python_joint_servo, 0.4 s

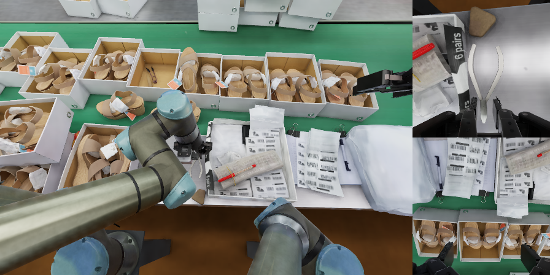R joints 44 -126 110 -95 -71 -40, 373 -376 406, 46 0 -89, 2 100 1, 87. L joints 37 -93 130 -134 -95 -50, 338 48 88, -1 -12 -99, 5 99 -12, 23. Camera 68 -3 757, 46 2 -89, 3 -100 -1
right.servo_j([0.773, -2.208, 1.927, -1.655, -1.240, -0.698])
right.gripper.move(0.087)
left.servo_j([0.646, -1.622, 2.277, -2.333, -1.655, -0.868])
left.gripper.move(0.023)

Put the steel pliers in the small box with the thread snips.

left.servo_j([0.657, -1.643, 2.242, -2.279, -1.657, -0.857])
left.gripper.move(0.000)
